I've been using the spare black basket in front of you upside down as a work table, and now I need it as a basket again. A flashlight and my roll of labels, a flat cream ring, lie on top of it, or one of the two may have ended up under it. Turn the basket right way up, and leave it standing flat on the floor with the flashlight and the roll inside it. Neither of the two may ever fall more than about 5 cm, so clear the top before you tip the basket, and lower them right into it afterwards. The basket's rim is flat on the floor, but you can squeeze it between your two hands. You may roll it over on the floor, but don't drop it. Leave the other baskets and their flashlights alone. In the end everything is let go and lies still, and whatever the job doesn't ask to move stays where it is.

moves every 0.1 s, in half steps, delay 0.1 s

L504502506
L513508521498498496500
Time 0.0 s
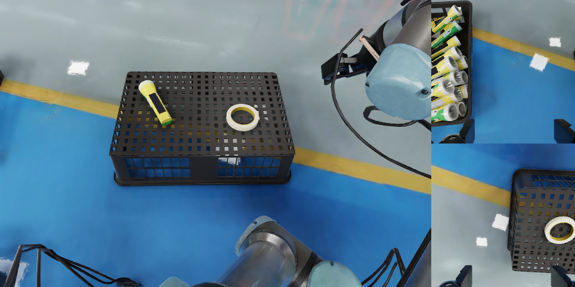C554 R571595362500587550400504493087 L336599339497588548599497512087

L528518546494496492500
L548532577491494485500
L570546606485492481500
L597556633481490477500
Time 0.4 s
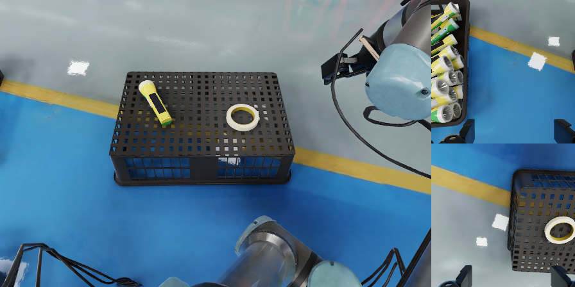C554 R571595362500587550400504493087 L340602345500589546599493514087

L624568655477488475500
L653578670473484475500
L681586678469482476500
L647566638475486483500
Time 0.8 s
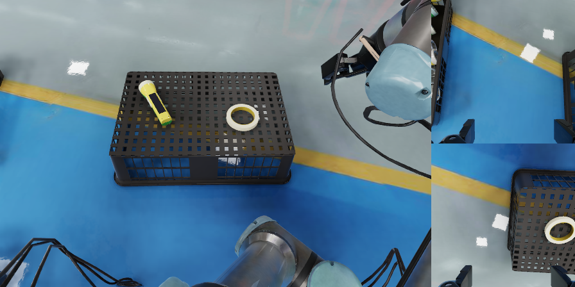C554 R571595362500587550400504493087 L355610364507593537597485520087

L667570637473484485500
L689576634471484488500
L723586638466480490500
L683568608472484495500
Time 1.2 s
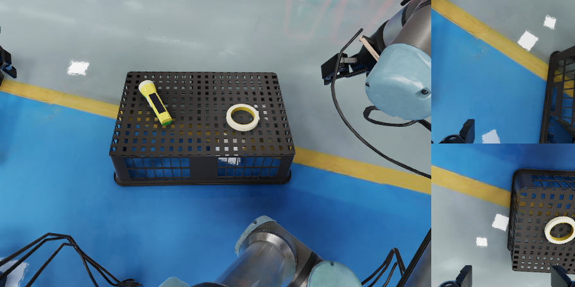C554 R571595362500587550400504493087 L376619381511596526594481529087

L703572603472484497500
L717574592472482501500
L744580587472482505500
L697564565478486505500
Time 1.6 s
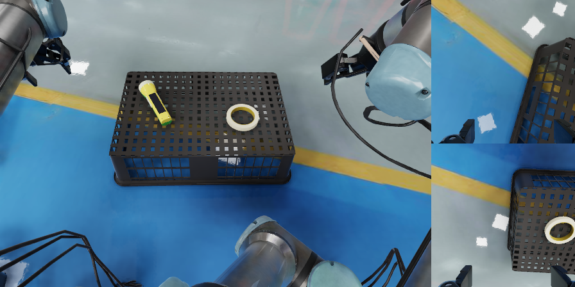C554 R571595362500587550400504493087 L398627392511598516592484537087

L703564553478486507500
L704564543479486509500
L711564533481484511500
L707562525483484513500
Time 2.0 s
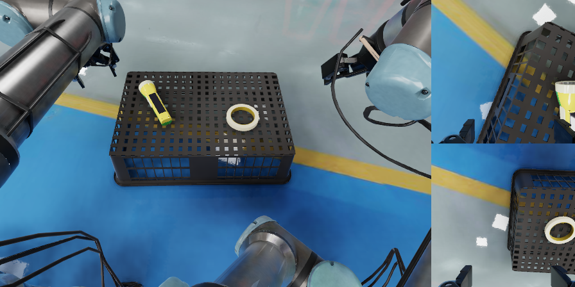C554 R571595362500587550400504493087 L423635400508599507589490544087

L688556514487486513500
L656546506489490513500
L616534502493492510500
L574522500496496506500
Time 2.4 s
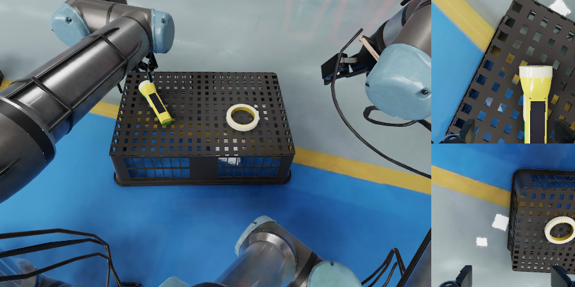C554 R571595362500587550400504493087 L448643402502600501587498550087

L544512500
L522506501
L512504501
L506502500
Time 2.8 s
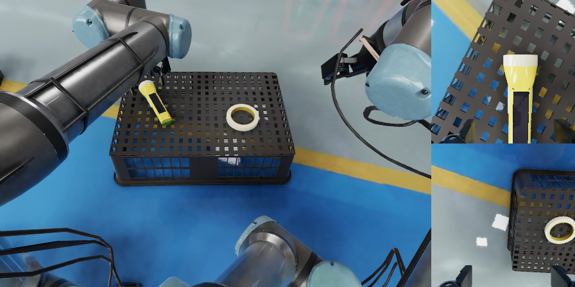C554 R571595362500587550400504493087 L453644402500600500586500551087

hold
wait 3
L506510506500500502491
L509520511500500502491
L515528515500500502491
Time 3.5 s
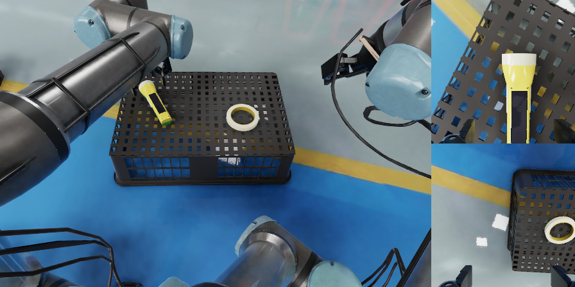C554 R571595362500587550400504493087 L453645402500600500586500551087

L517534519
L515528515
L509534511500500500491
L506538506500500500491
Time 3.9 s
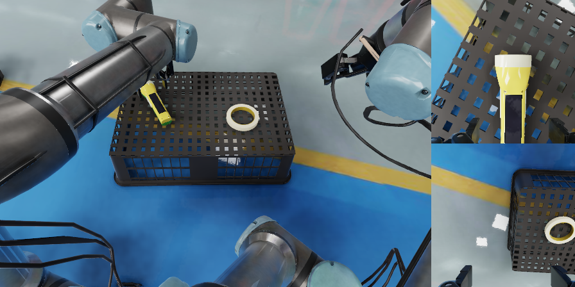C554 R571595362500587550400504493087 L455648404499600500586501551078

L502542502500500500491
L500546500
L500548500
L500550500
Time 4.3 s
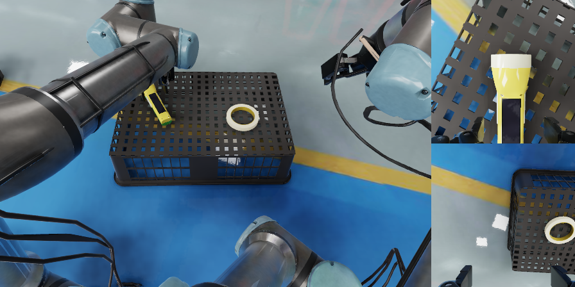C554 R571595362500587550400504493087 L456653404499600500586500551069

L500548500
L500544500
L500538498
L498526498500500500460
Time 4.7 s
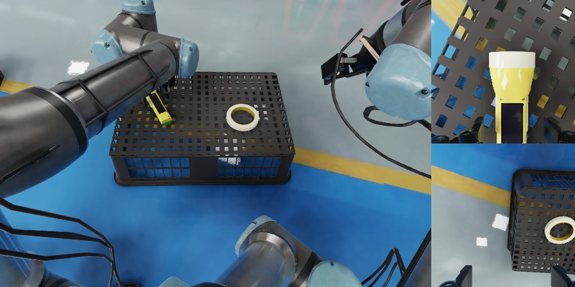C554 R571595362500587550400504493087 L456658405499600500586500551069

L498516498500500500460
L498510500500500500460
L500506500
L500504500500500500460
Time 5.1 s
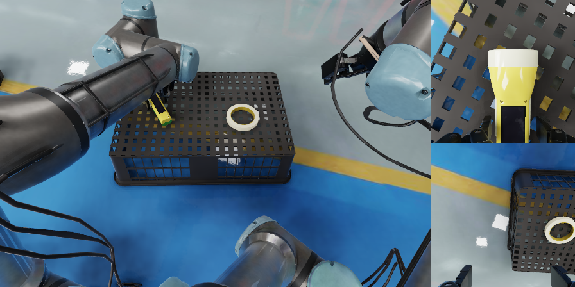C554 R571595362500587550400504493087 L456661404499600500586500551038

L500502500500500500462
L498502500500500500465
L498502498498500500465
L498502498498500500465
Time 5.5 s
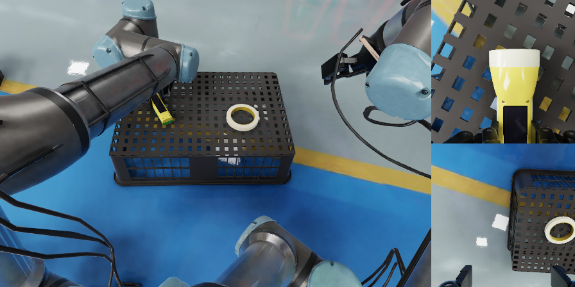C554 R571595362500587550400504493087 L456661405499600500586500550035

hold
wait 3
L494478498
L488454497
L464422494
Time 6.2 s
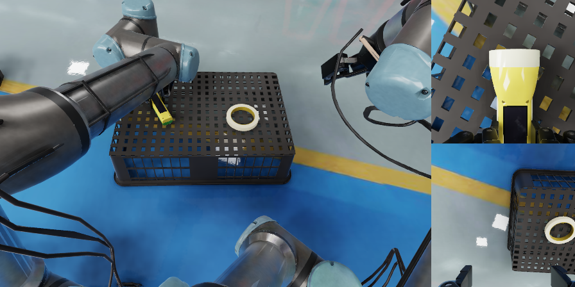C554 R571595362500587550400504493087 L456661404499600499586501550035

L442394491
L417384486
L399380483
L389380480
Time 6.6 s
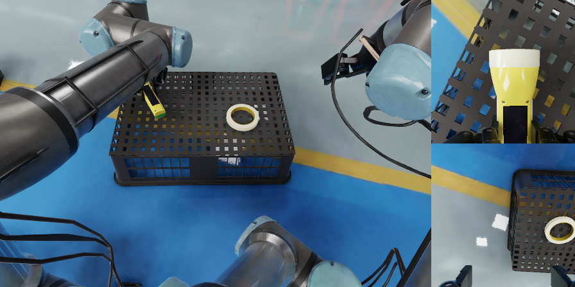C554 R571595362500587550400504493087 L450650403499600499586501550035

L383382478
L387390478
L395400480
L423426486
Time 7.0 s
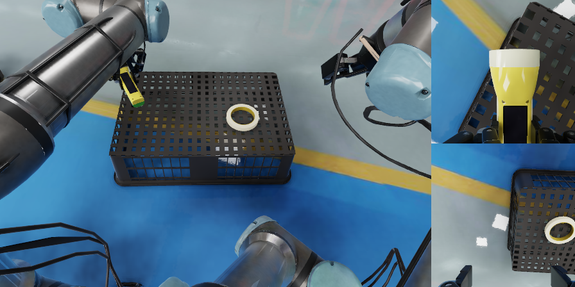C554 R571595362500587550400504493087 L435635401499600499586501550035

L448450489
L470470494
L484484497
L490490497
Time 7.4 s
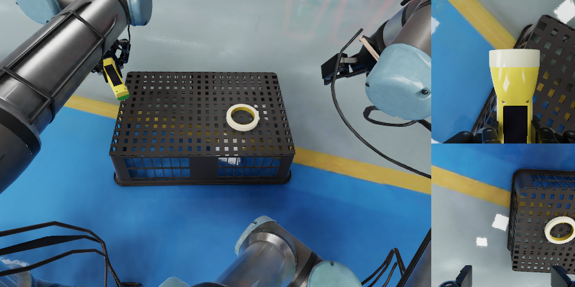C554 R571595362500587550400504493087 L429630400499600499586501550035

L494494498
L496494498
L496494500
L496496500
L496496500
L496496500
L498496500
L498496500
L498496500
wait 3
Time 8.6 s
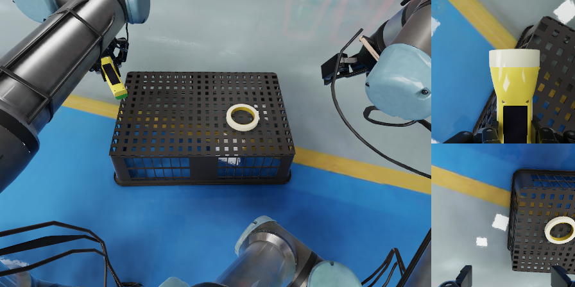C554 R571595362500587550400504493087 L429629400499600499586501550035

L464500498502492500490
L380506496500474500490
L273512480500450500490
L291514481500454500490
L226518459500440500490
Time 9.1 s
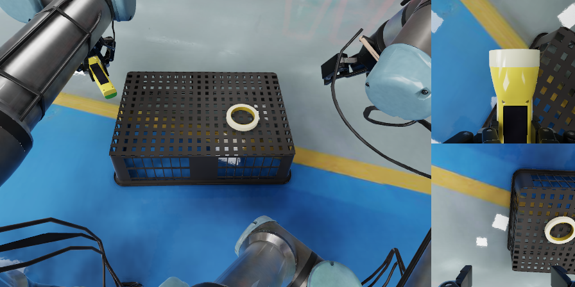C554 R571595362500587550400504493087 L412629399500600500579501561035

L292516463500454500490
L267516444500448500490
L297516441500454500490
L346512454500466500490
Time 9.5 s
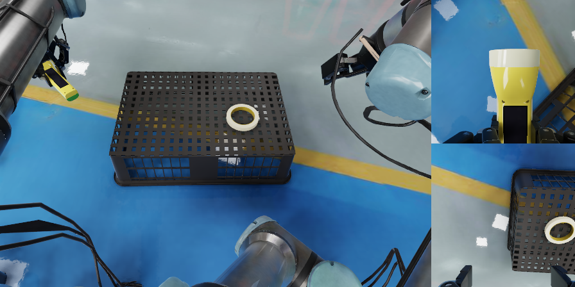C554 R571595362500587550400504493087 L388631394500600500567501574035

L400510467500476500490
L445506483500488500490
L472506493500494500490
L488504497
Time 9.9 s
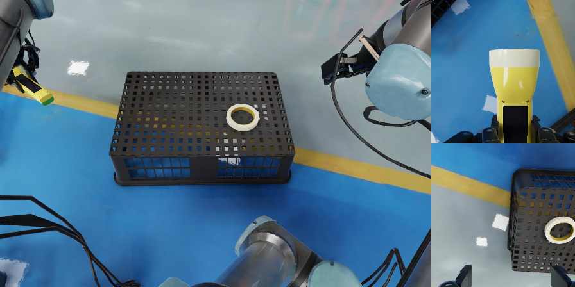C554 R571595362500587550400504493087 L373632389500600500558501582035

L494504500
L498504500
hold
hold
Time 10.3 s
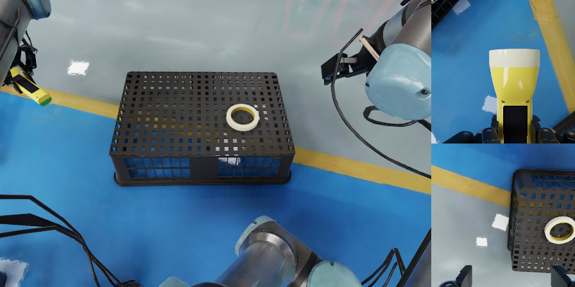C554 R571595362500587550400504493087 L372632389500600500557500582035

hold
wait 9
R500504504498500502500
R497514512496504506500
R493532528489508511500
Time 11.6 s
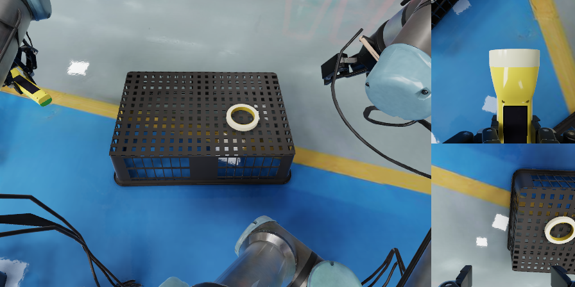C554 R571595362500587550400504493087 L372632389500600499557501582035

R484554545481512517500
R473578563473518521500
R458602578467522522500
R441626587461526522500
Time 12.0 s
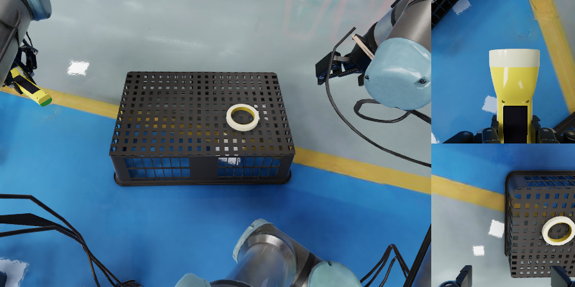C554 R570601366496590544400497498087 L372632389500600499557501582035

R423646594455530520500
R405662595453532516500
R389676590451532509500
R376682580452532501500
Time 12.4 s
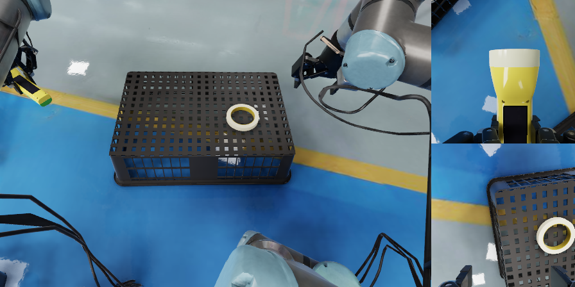C554 R560620379492596525402488513087 L372632389500600499557501582035

R370682567456530496500
R371672553460528490500
R380656538467524488500
R396632527475520489500
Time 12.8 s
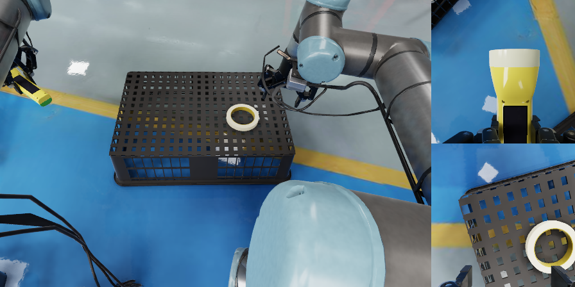C554 R545642387495600508404493527087 L372632389500600499557501582035

R421598516480516491500
R447564509488510493500
R470536504494506496500
R484518503
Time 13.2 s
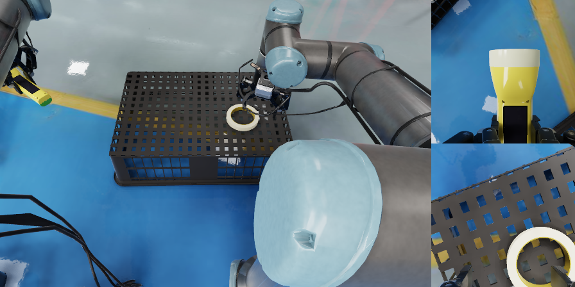C554 R536653388499600500406499533087 L372632389500600499557501582035

R492508502
R496504502
hold
hold
